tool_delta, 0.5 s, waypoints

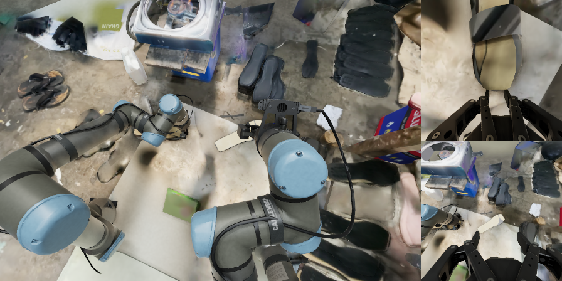R 123 560 170, 6 87 49, 99 0 -12, 88. L -172 951 285, 1 100 0, 3 0 100, 39. Camera 980, -5 97 23, 100 5 0

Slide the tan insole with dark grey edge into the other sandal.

L493501483500500500539
